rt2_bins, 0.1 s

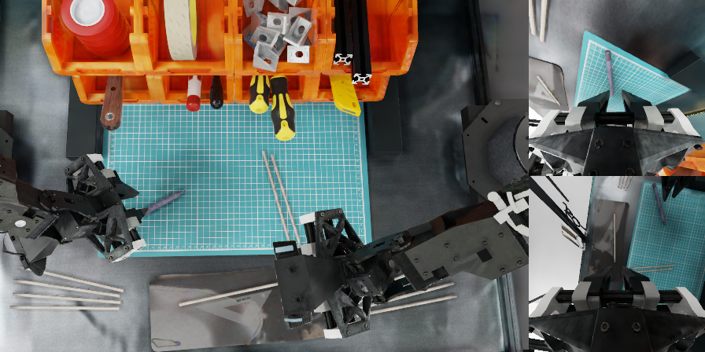R -182 -72 130, -8 47 -88, 99 17 0, 19. L -65 171 44, 17 -34 -93, 89 46 -1, 23. Camera -167 8 791, 19 -5 -98, -3 -100 5

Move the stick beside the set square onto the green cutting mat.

0 127 130 117 123 128 128 173 126 128 124 128 128 127 154
